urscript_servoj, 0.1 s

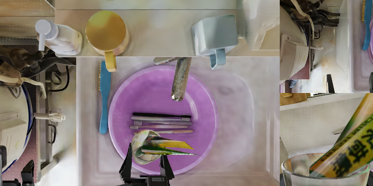R joints 63 85 41 34 64 18, 300 -1 231, 100 -4 -8, -5 -99 -15, 73. L joints 13 78 99 -84 7 12, 278 294 315, 48 -1 -88, 0 -100 1, 98. Camera 439 0 1137, -1 2 -100, -1 -100 -2
servoj([1.1002, 1.4899, 0.7133, 0.5868, 1.1231, 0.3206]) # right
rq_move(67) # right
servoj([0.2315, 1.3573, 1.7315, -1.4630, 0.1210, 0.2027]) # left
rq_move(1) # left

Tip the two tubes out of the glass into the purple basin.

servoj([1.1346, 1.4128, 0.7668, 0.0996, 1.1429, 1.0052]) # right
rq_move(110) # right
rq_move(0) # left
